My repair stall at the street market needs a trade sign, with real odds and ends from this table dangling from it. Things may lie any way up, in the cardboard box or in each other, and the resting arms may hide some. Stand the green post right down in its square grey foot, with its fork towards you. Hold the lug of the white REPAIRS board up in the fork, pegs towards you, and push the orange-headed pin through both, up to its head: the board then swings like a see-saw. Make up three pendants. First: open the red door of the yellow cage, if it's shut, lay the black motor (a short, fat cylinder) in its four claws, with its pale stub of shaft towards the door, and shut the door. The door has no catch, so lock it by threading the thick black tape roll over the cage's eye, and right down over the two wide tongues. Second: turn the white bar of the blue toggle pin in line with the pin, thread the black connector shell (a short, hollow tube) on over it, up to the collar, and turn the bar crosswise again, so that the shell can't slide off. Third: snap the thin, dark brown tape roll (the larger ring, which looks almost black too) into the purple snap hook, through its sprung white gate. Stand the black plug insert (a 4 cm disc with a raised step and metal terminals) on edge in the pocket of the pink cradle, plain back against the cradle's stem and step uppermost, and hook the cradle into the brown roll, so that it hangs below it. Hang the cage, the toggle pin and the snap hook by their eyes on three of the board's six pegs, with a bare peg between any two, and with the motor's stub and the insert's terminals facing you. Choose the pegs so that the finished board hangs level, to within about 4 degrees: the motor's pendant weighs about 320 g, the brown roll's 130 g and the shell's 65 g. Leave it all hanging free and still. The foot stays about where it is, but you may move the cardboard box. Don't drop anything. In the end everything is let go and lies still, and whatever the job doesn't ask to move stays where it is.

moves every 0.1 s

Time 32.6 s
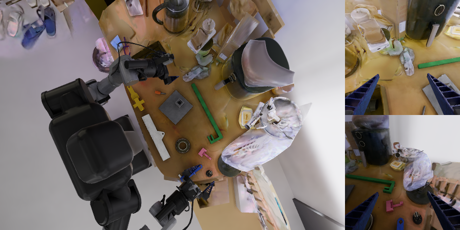C586 R545786199574529561564499423103e442737122 L507789333576561523530498405103e406781297

R499503505500501500467
R498506509499502500467
R497513520499503502480
R497518528498505503500
R498513524499504502500
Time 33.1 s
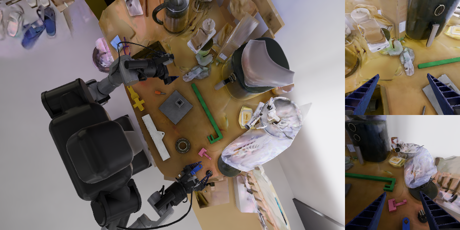C586 R544793206577533555559498419071e439749130 L507789333576561523530498405103e406781297

R500513524500503504500
R502521525498505506500
R501522530498506507500
R500512520500503504500
R503513519499502505500
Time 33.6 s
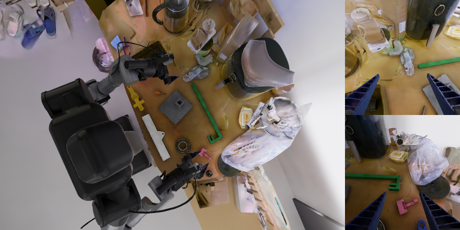C586 R545802217577542548552501415071e440764143 L507789333576561523530498405103e406781297

R505524520497504509500
R506525528498504511500
R504515517499502507500
R505514518498501507500
R505523521495502510500
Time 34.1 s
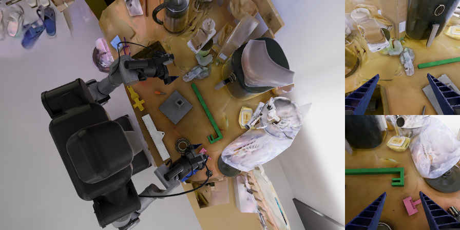C586 R547813226571557541547504412071e449774155 L507789333576561523530498405103e406781297

R507522528496501511500
R508521524495500511500
R510518519493500510500
R508514516494500509500e538501516
R506509512496500506500e530498507
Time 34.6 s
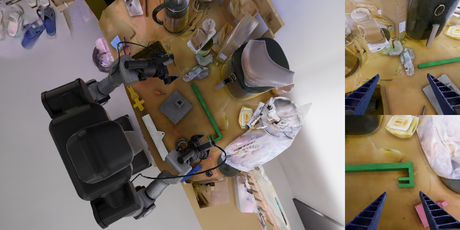C586 R551822236560572534546504411071e466778168 L507789333576561523530498405103e406781297

R507508505495499505500
R507508503496499506500
R509506501496500504500
R508505500496500503500
R505505501497500503500
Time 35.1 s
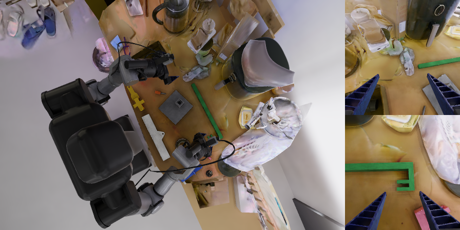C586 R554825237554579529546501411071e475777171 L507789333576561523530498405103e406781297

R503503501
R503503499499500502500e512496499
R504503498498500503500e514495499
R506502497497500502500
R503501500
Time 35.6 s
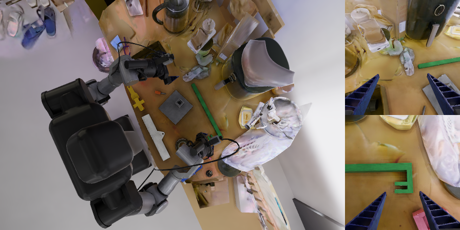C586 R556826237551582527546500411071e480775172 L507789333576561523530498405103e406781297

hold
hold
hold
R503507501
R506512502
R507514503
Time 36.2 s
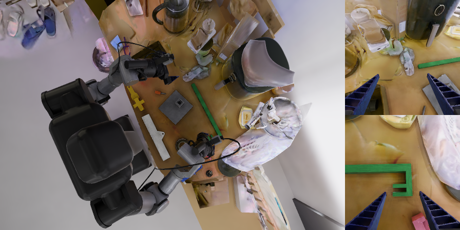C586 R558829237551582526546500411071e481775173 L507789333576561523530498405103e406781297

R506512504
R505510504
R504508503
R504506503
R503504502
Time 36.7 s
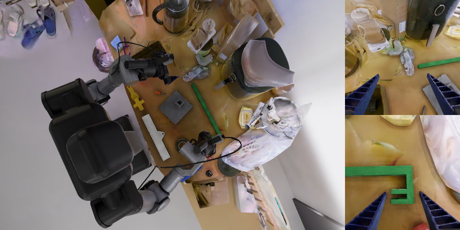C586 R561834238551582526546500411071e482775175 L507789333576561523530498405103e406781297

R503504502
R503505503e506497499
R503506503e506497500
R502504501
R500502501
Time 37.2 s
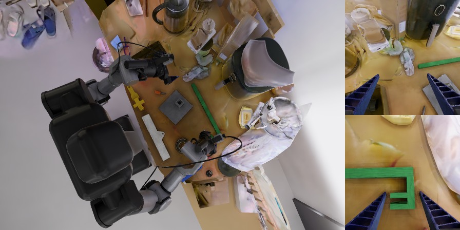C586 R562836239551582526546500411071e484774175 L507789333576561523530498405103e406781297

hold
hold
hold
hold
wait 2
R500500500500500501460
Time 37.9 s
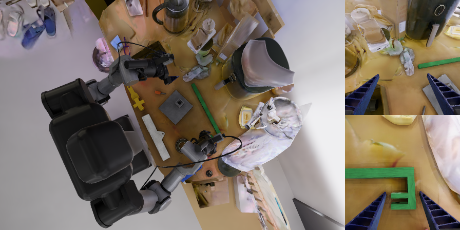C586 R562836239551582526546500411064e484774175 L507789333576561523530498405103e406781297

R500500500500500501460
R501500499500500500460
R501500498500500500460
R500500499500500500460
R500500499500500500460
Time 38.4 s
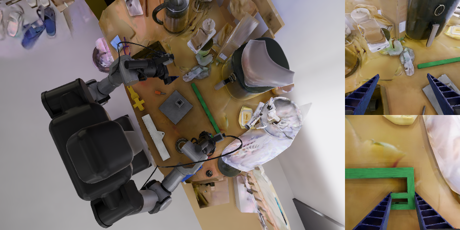C586 R562836240551582527546500411046e484774176 L507789333576561523530498405103e407781297

hold
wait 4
R501497499 L501495503499499500460
R501493499 L501490507497498500460
R501487500 L503479514494496500460e513491534
R501482502 L504472519492494501478e519486545
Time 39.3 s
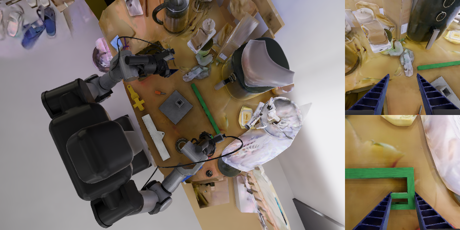C586 R561833239550583526546500411046e484774175 L508784336575563521534491406056e410779305

R501485503 L504477516496496501491
R502485505500498498490 L504477513494494501500
R501484505499497498490 L504473514489492502500e525480534
R501486505 L505474513492494500500e515479535
R501488507500497499490 L503479511492492501500
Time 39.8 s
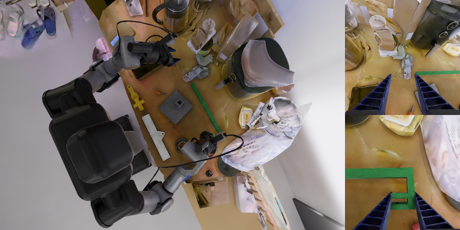C586 R562826240551582527549498413046e486773175 L510772342571568521545479413051e421770321

R501487507499495498490 L503480506488490503500
R502485509498494497490 L505477503487489502500e515471532
R501486509498495497490 L504481499487488502500e499464543
R501485510498495497490 L502488495488488504500
R501485509498494497490 L504490490487488504500
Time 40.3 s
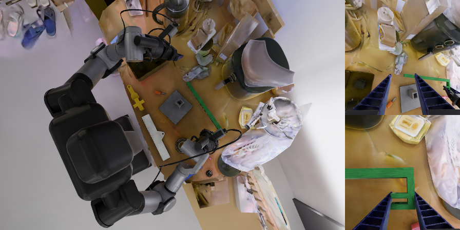C586 R562820244552581528556493418046e489771175 L511763341563576517564462433051e427757335

R501485509498494497490 L503494486487488504500
R501486509498495497490 L503496485487488504500
R501486510498495497490 L503500482487488504500
R501486509497495497490 L503501480487487504500e506481509
R501485509497495497490 L503503477487487504500e508484506
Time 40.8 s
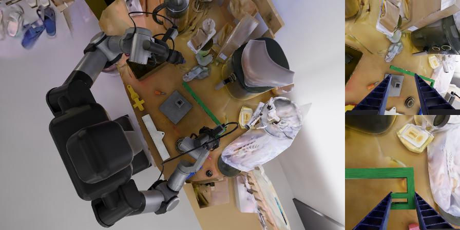C586 R563814247553580529563486424046e493769177 L513762331554583511580453462051e431746341

R501485509497495497490 L505503478487488503500
R501485509497495497490 L506505476487488504500
R501485509498495497490 L506507474486488504500e511494498
R501485509498496496490 L506508475486488504500
R501486508497496496490 L507508476486488503500
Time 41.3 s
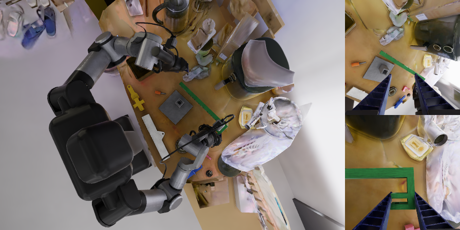C586 R563807251555578529568479430046e496767179 L516765319547588500588453495051e436743339

R501486509497495497490 L508509475486488503500
R501485509497495497490 L508509476486487504500e506496499
R501485509497496496490 L508510476486487504500e503493502
R501486509497496496490 L509511479487487504500
R501486509497496496490 L509512478486488504500
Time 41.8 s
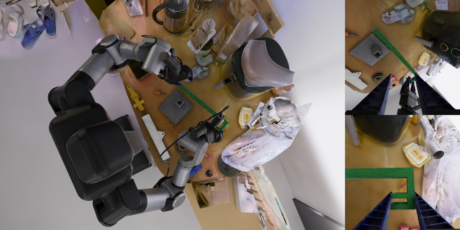C586 R564801255557577529571471436046e500764182 L520770306543590488588462528051e440745336

R501485509496496496490 L510511479486488503500
R501485509496496497490 L510512482486487503500e499500500
R501485509497496497490 L511513483486486503500e497497503
R501487509497496496490 L510515488487486504500
R500487509496496496490 L510515487487487504500
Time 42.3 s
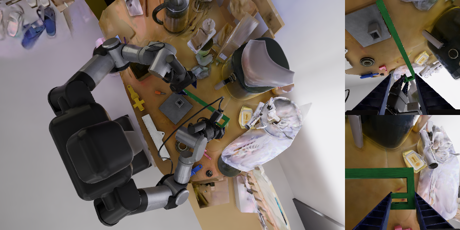C586 R564794258560575527574462444046e503761186 L525776298542588476579478556051e441748334

R500486509496496496490e511488506 L513516488486487503500
R501485509497497496490e512487506 L515516490486487502500e498510494
R502486507496497496490 L518520492487486502500e497512492
R501488507497497497490 L518521493489487501500
R500492505498498498490 L513516493492492500500
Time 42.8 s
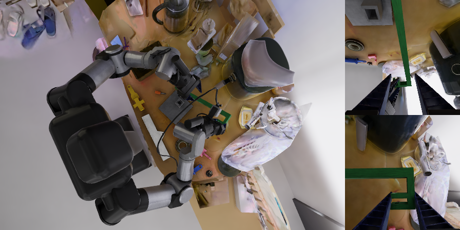C586 R565788262563573526574455450046e507757189 L534785293546582467564494576051e441754329

R500494504498499498490 L510513496494494499500
R500495504 L511511497495494498500
R500495504499499499490 L510511497496495499500
R500496503e507492500 L509508497497496499500
R500496503499499499490e507491500 L507507498498497499500
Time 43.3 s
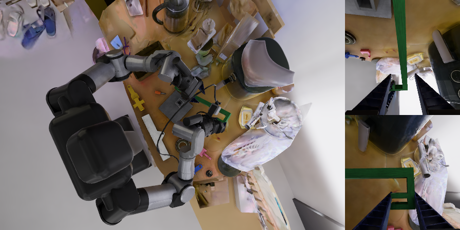C586 R564786263563573526574452452046e509755190 L539789291552578466557498582051e440758326

R502496501 L504506498498498500500
R501498501 L504505498
R501498501 L504504498499498499500
R500498501 L505504498
R500498501499500499490 L504505498498499499500
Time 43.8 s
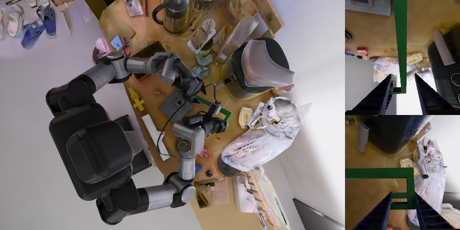C586 R565785263564573525574451453046e510753190 L541792291553577465555499584051e440759324

R500498501e506492499 L504504498
R500498502e506492498 L501502499
R501498501
hold
hold
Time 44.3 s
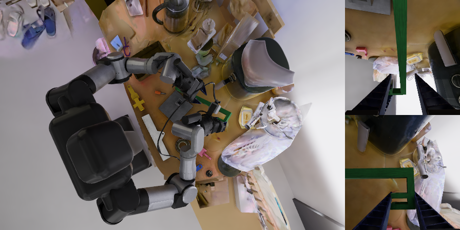C586 R565785264564572525573451454046e511752190 L542793290554577465555500584051e440760323

hold
L503505498500499501500
L506511495
L508514493
L507512495501500501500
L506510496
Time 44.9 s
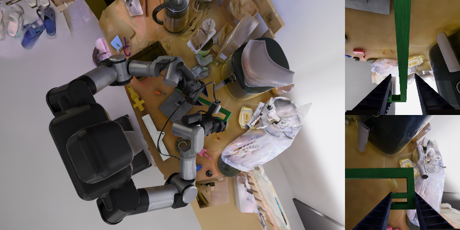C586 R565785264564572525573451453046e511751190 L544797288553578466554500584051e442760321

L505507496
L503507497500500501500
L503504498
L503504498
L503504498
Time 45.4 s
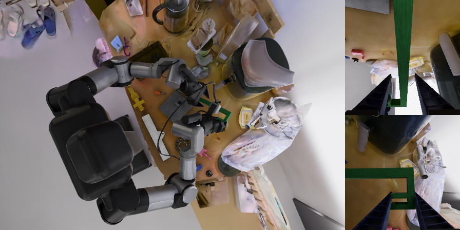C586 R565785264564572525573451453046e511751190 L546800287553578466554501584051e443761319

L503505498
L503504498
L502503499
hold
hold
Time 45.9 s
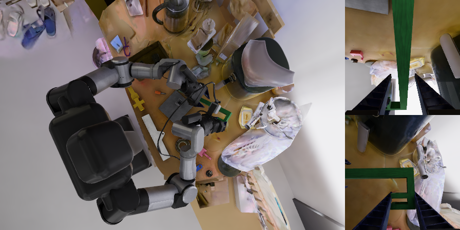C586 R565785264564572525573451453046e511751190 L547802287552578466554501584051e444761319

hold
hold
L500500499500501500460
L500500499500501500460
L500500500500500500462
L500499500500500500481
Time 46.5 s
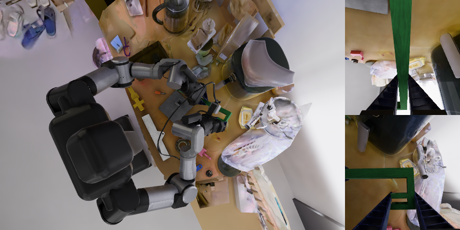C586 R565785264564572525573451453046e511751190 L547802287552578466554501584020e444761319

L500500500500500500481
L500500500500500500481
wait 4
R500500500500500500524
R500500500500500500524
R500500500500500500520
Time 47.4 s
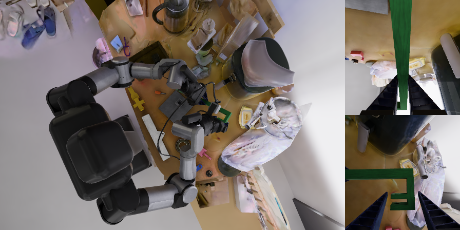C586 R565785264565572525573451453066e512751190 L547802287552578466554501584020e444761319

hold
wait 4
R500500499
R495494497
R490488495
R484484491501498501500e506491488 L500499500
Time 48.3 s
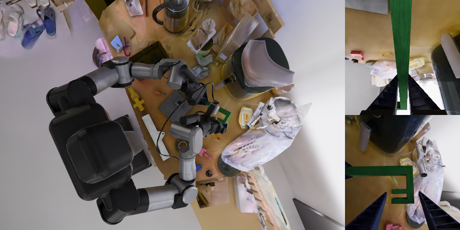C586 R562782262564573525574451454068e512751188 L547802287552578466554501584020e444760319

R479483487502497501500e508489481 L500499501
R477489481503495502500 L501492507500502497490
R474497478505492504500 L502486514500503494490
R477506477505492505500 L502479522499504490490
R478511480505491505500e492496453 L501476523498505489490
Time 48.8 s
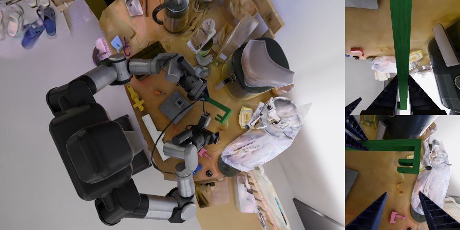C586 R550780253555574538582460459068e511750172 L548795292558572461559495581020e441760322

R483510485504493504500e495491462 L500481520499503491490
R483513489503494504500 L498478516496503490490
R478519494503492505500 L495473515493505488490
R483516494502494504500 L496479516495503491490
R484518499502494504500 L493480511492502492490
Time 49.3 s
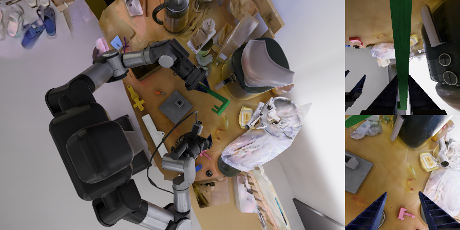C586 R541788249545576548589468468068e505749157 L547782299567556451564491577020e435760327

R480524504502491504500 L489474507489504490490
R484521501501494504500 L492482508492502493490
R485521503501495504500 L489483505491502494490
R482525507502492503500 L484477502488504491490
R484522504501494503500 L488483503492502493490
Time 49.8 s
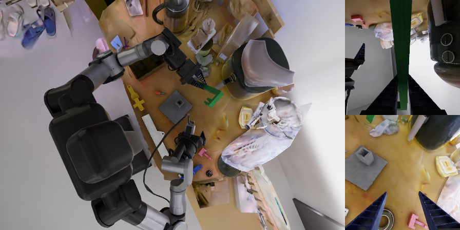C586 R532798252533576556594475479068e500752152 L541770302571536439567494574020e430763327

R483520503501495503500 L486483501491502493490
R478522507502493503500 L480475497488504490490
R481520503501495503500 L485484500491502493490
R481517504502496502500 L483485497492502493490e491512488
R477519507503496502500 L476479492489503491490
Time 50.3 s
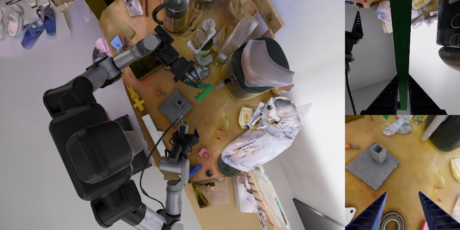C586 R523807255525575561597479486068e495756150 L532760300571513431570497572020e424768323

R478518504501497503500 L480483494491502493490
R481516507501498504500 L478492490491501493490
R481516512503499504500 L474495485490501491490
R481515511502500504500 L476499486492501493490
R486511509501501503500 L482502488494500495490
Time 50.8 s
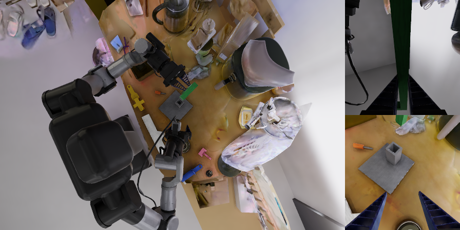C586 R514815260519574565598485488068e490761152 L522756295571493430570499571020e416775314

R491508509501501502500 L485505488495500496490
R492508507501501503500 L487507489496500497490
R494506507 L490505492497500497490e485503496
R495505505 L492504493498500498490e486501501
R496504504500501501500 L494506494499500499490
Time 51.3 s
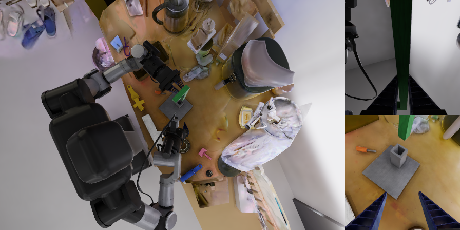C586 R510817263518574565598488486068e488764155 L517758291571485431570499572020e410778309

R497503503 L495504495
R498503503500501501500 L495504495499500499490
R498503503 L495504495
R498503503501500501500 L495504494498501499490e491499504
R498502503 L496503495e491498506
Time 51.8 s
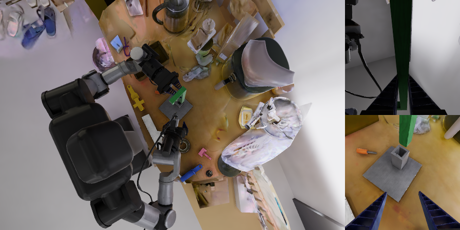C586 R510818265518573566598490485068e488766156 L515760289570482431570499572020e408778308

R499502501 L498505497
L499502499
hold
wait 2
L499502499
L499504498
